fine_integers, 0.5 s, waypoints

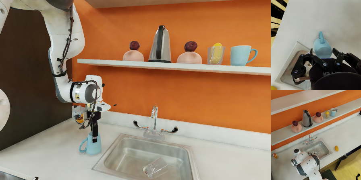R 507 33 186, -1 0 -100, 79 61 -1, 84. Camera -90 -349 576, 95 25 -16, 27 -96 5
50731,3270,18583,-13780,-28179,92,8420

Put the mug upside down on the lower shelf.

50945,3334,18362,-13762,-28200,36,8441
